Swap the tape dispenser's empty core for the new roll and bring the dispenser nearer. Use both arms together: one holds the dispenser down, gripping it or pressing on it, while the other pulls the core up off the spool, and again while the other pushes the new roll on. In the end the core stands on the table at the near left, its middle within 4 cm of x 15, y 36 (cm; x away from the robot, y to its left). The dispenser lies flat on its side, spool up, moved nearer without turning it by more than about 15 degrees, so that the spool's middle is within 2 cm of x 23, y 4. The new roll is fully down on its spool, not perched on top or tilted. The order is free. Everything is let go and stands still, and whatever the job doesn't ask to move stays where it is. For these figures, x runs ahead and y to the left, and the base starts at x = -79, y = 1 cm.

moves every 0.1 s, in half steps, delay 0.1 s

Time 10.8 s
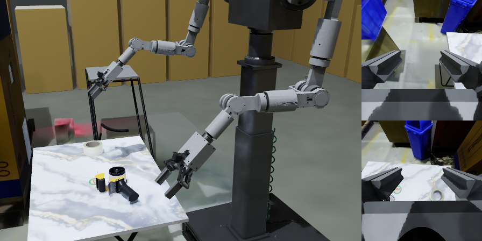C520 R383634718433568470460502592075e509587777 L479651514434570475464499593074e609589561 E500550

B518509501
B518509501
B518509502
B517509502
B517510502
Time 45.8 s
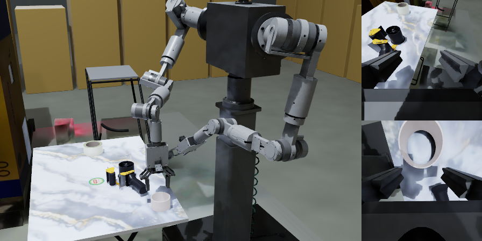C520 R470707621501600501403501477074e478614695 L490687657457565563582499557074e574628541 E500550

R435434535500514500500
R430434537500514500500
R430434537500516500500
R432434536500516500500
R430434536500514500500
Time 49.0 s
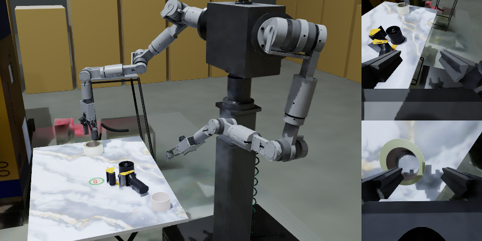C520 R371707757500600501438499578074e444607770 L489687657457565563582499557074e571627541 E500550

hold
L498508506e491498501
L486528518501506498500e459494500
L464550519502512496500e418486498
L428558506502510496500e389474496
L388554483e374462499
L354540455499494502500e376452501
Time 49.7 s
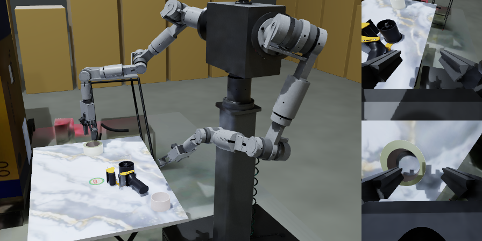C520 R371707756500600501438499578074e444607770 L476701659463565566586496552074e554623541 E500550

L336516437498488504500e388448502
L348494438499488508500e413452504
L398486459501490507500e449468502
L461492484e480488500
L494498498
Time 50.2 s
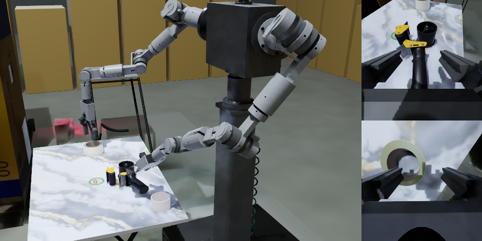C520 R371707756500600501438499578074e444607770 L445702646455564562581500559074e533614542 E500550

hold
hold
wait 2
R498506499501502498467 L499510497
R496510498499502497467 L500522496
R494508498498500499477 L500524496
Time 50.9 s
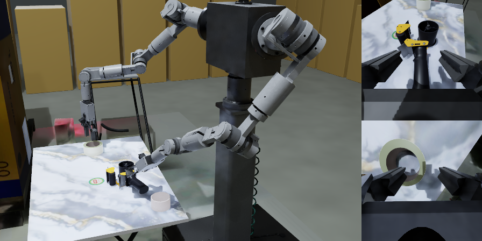C520 R371708756501600501438500579044e443607769 L446705645455564562581500559074e533613543 E500550

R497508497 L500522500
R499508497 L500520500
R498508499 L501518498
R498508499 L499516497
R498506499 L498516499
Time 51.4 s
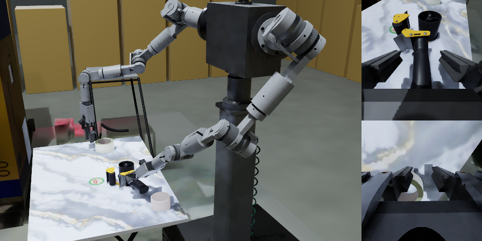C520 R370710756501600500439500579039e442607768 L446710645455564562581500559074e531612546 E500550

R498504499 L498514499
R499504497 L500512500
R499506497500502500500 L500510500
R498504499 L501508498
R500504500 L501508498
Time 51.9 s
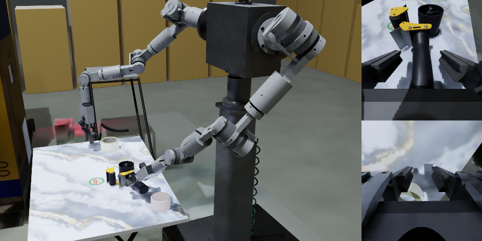C520 R370711756501600500439500579039e442606767 L446714644455564562581500559074e530611549 E500550

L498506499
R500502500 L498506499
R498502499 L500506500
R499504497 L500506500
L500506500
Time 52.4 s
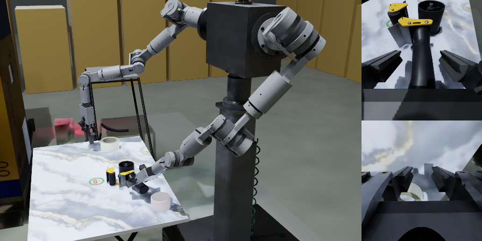C520 R370712756501600500439500580039e441606767 L446716644455564562581500559074e529610551 E500550

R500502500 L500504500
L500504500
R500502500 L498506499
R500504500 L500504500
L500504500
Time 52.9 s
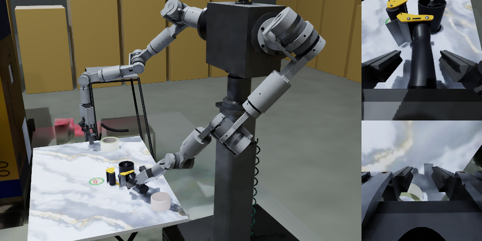C520 R370713756501600500439500580039e441606767 L445717644455564562581500559074e528610554 E500550

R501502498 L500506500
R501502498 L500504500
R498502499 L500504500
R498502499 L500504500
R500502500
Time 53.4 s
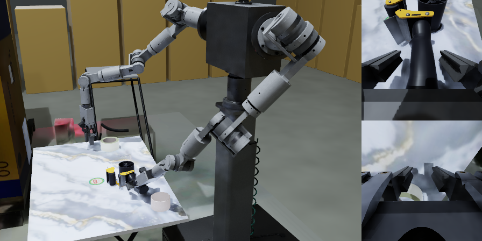C520 R370713756501600500439500580039e441606766 L446719644455564562581500559074e529610556 E500550

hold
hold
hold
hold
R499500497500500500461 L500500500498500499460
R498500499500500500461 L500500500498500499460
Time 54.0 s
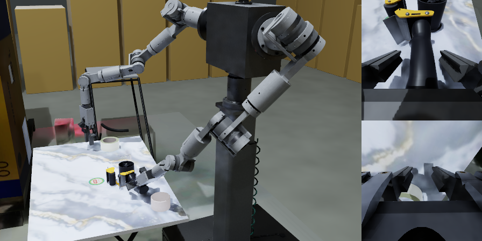C520 R370714756501600500439500580026e441606766 L445719644455564562581500559063e529609556 E500550

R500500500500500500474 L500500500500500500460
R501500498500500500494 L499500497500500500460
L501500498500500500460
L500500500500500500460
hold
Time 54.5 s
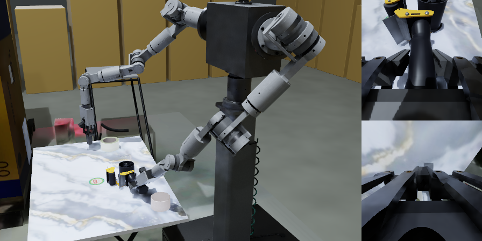C520 R370714756501600500439500580000e442606767 L445719644455564562581500559043e528609556 E500550

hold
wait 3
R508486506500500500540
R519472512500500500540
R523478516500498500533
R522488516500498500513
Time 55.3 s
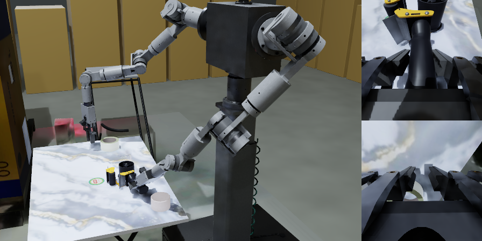C520 R373710757501600500439500579038e445608770 L445719644455564562581500559043e528609557 E500550

R522492516
R522490516
R523490516
R515494511
R515498511
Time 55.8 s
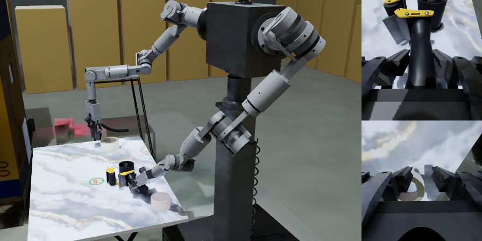C520 R379708761501600500438500579040e451610776 L445719644455564562581500559043e528609557 E500550

R518498514
R520500515
R519500512
R517498512
R515500511
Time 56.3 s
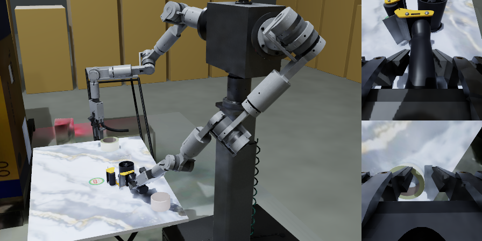C520 R383708764501600500438500579040e455610779 L446719644455564562581500559043e528609557 E500550

R513500510
R512498507
R510498507
R510500507
R508500506
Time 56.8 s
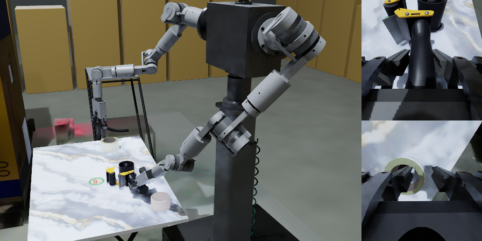C520 R386707766501600500438500579040e458611782 L446719644455564562581500559043e528609557 E500550

R505500504
R505500504
R507500503
R507498503
R505498504
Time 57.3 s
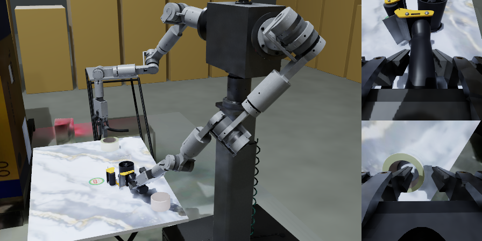C520 R387707768501600501438500579040e459611784 L446719644455564562581500559043e528609557 E500550

R505500504
R505500504
R507500505
R507500505
R506498502
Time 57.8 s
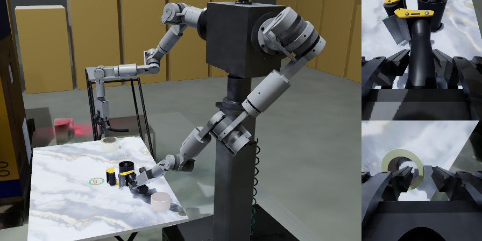C520 R389707769501600501438500579040e461611785 L446719644455564562581500559043e528609557 E500550

R506498502
R507500505
R507500505
hold
hold
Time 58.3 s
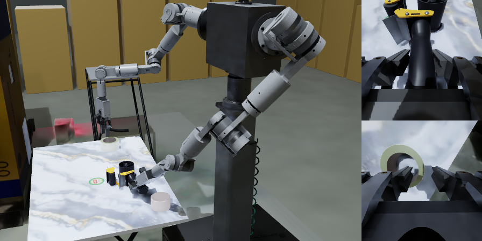C520 R390707770501600501438500579040e462611786 L446719644455564562581500559043e528609557 E500550

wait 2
R500504500502500501500
R500510500
R500510500
R502508501
R502508501
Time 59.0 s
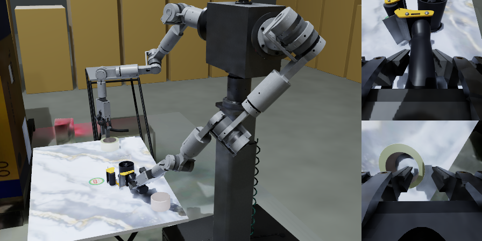C520 R390708770500600501439499579040e463611786 L446719644455564562581500559043e528609557 E500550

R502508501
R502506501
R500506500
R500508500
R500506500
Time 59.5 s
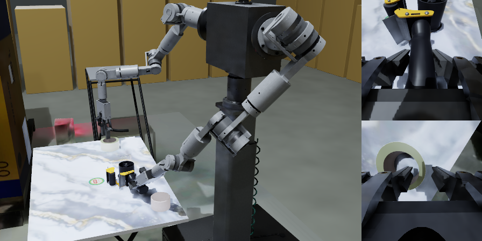C520 R390711770500600501439499579040e463612785 L446719644455564562581500559043e528609557 E500550

R500506500
R499506502
R501506503
R502508501
R502508501
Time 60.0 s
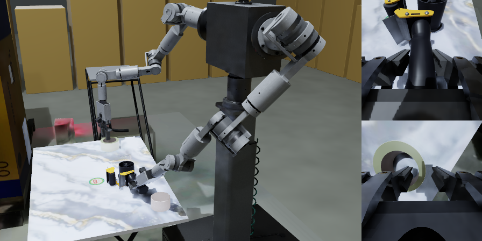C520 R391712770500600501439499579040e463612785 L446719644455564562581500559043e528609557 E500550

R500506500
hold
hold
hold
hold
R500500500502500501460
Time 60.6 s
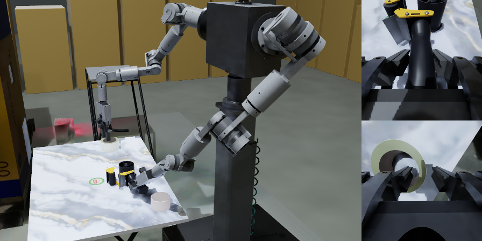C520 R391713770500600501439499579040e463612784 L446719644455564562581500559043e528609557 E500550

R500500500502500501460
R500500500500500500474
R500500500500500500486
R500500500500500500486
R500500500500500500486
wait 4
R500480500
R501462498499500502490
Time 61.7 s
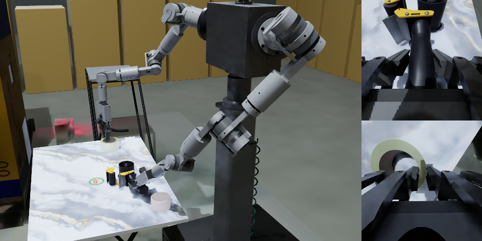C520 R391712769500600502438499579015e464612785 L446719644455564562581500559043e528609557 E500550

R510446476497500503490
R521436455497500503490
R530434439496500505490
R534432430496500505490
R536432426496498505490
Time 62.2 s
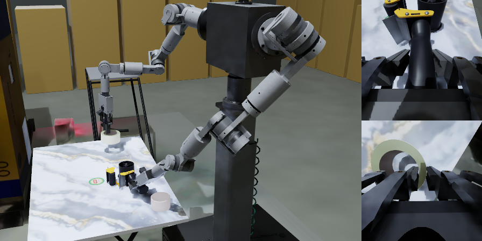C520 R396695757496600499439499579015e468613786 L446719644455564562581500559043e528609557 E500550

R533430427496498505490
R535430428497500503490
R536432426496500505490
R533434427498498506490
R532434431498498506490
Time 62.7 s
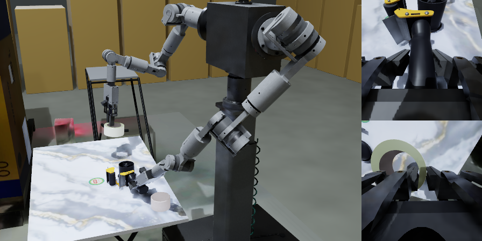C520 R406676737492600495439499579015e469616782 L446719644455564562581500559043e528609557 E500550

R522450448
R515466465497500501490
R508482482
R502496494
hold
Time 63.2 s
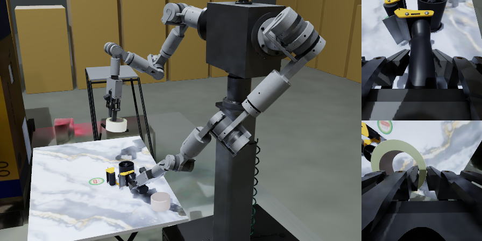C520 R409668729490599494439499579015e469619775 L446719644455564562581500559043e528609557 E500550

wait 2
R507520479e514510488
R530566424498504504490e547532455
R562602359494504508490e588550422
R587602322490498513490e607550407
R589572323488496512490e602536413
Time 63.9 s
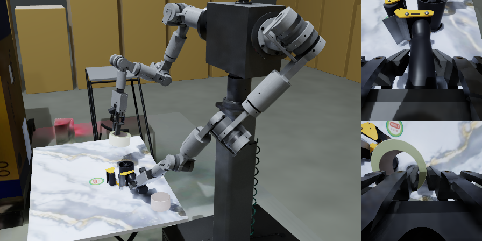C520 R420686702483598490440498580015e479625765 L446719644455564562581500559043e528609557 E500550

R564536375490496509490e567518439
R526510448494498504490e527506477
R504502491
hold
hold
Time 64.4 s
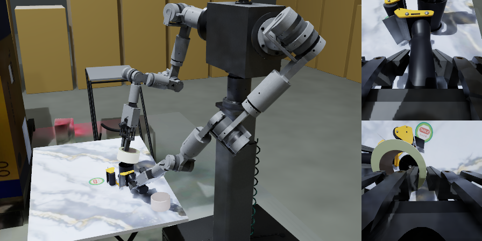C520 R429691686480597484439500579015e491629755 L446719644455564562581500559043e528609557 E500550

hold
R498506504
R495514507
R495516507503498499490
R498510506
R499512502
R500516500
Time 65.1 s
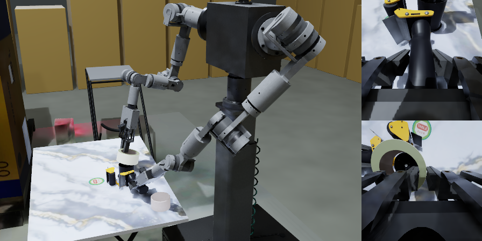C520 R428695687480597485439500579014e491629756 L446719644455564562581500559043e528609557 E500550

R497512497
R493508495
R490504493
R487502490501500498490
R489506491509502489490
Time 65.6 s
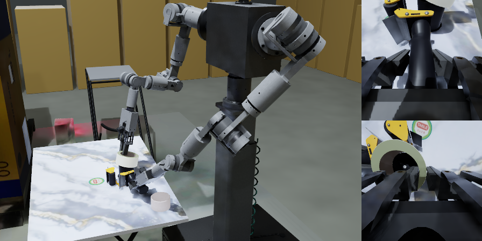C520 R426697686482597486438500579014e489629753 L446719644455564562581500559043e528609557 E500550

R492508492514500482490
R492502494509500489490
R493504495508500491490
R495510496510500487490
R494510498509500489490
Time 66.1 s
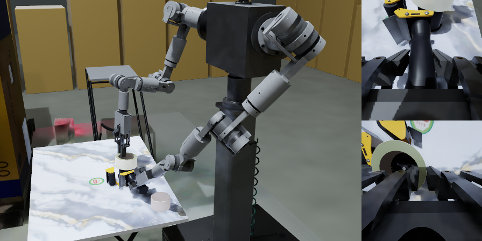C520 R425699685495600496439500579014e479628744 L445719644455564562581500559043e528609557 E500550

R496506498506500492490
R498504499
R499506497503500497490
R500508500
R500508500503500497490
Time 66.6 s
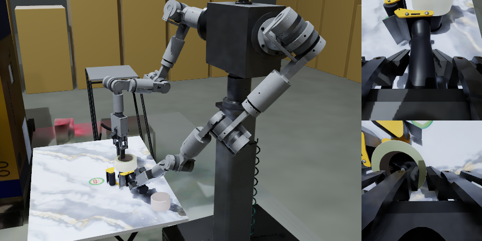C520 R424701685499600500439500579014e474626739 L445719644455564562581500559043e528609557 E500550

R500506500
R498504499
R499506502
R499506502
R500506500
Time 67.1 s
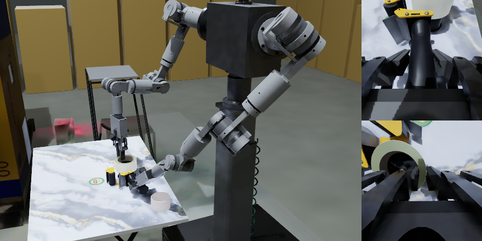C520 R424703685501600501439499579014e474626738 L445719644455564562581500559043e528609557 E500550

R500508500
R499508502
R501506503
R502506501
R500506500
